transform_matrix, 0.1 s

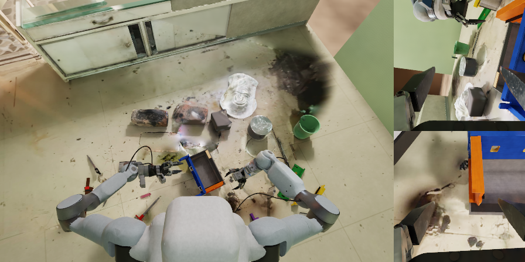R 290 -201 177, -27 56 -78, 88 47 3, 85. L 363 80 276, 15 -98 -15, -26 11 -96, 85. Camera 46 15 1509, 41 -2 -91, 0 -100 2
right matrix: -0.382 0.884 -0.269 0.290 0.684 0.467 0.560 -0.201 0.621 0.030 -0.783 0.177; gripper: 0.085
left matrix: -0.952 -0.265 0.150 0.363 -0.184 0.105 -0.977 0.080 0.243 -0.959 -0.149 0.276; gripper: 0.085

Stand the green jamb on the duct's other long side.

right matrix: -0.434 0.866 -0.249 0.293 0.709 0.499 0.499 -0.238 0.556 0.040 -0.830 0.175; gripper: 0.086
left matrix: -0.981 -0.123 0.151 0.374 -0.157 0.045 -0.987 0.085 0.114 -0.991 -0.064 0.288; gripper: 0.086
